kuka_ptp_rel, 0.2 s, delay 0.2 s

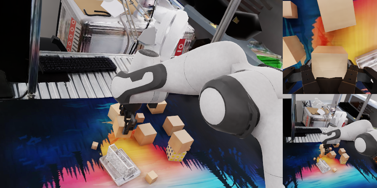R joints 9 42 -8 -96 8 138 49, 678 18 70, 0 -1 -100, -99 12 0, 57. Camera -23 490 822, 67 -48 -57, -38 -88 29

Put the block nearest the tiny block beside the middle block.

PTP_REL {A1 -0.26, A2 -0.15, A3 0.22, A4 -1.05, A5 -0.24, A6 1.21, A7 -0.96}
GRIP(16.9)
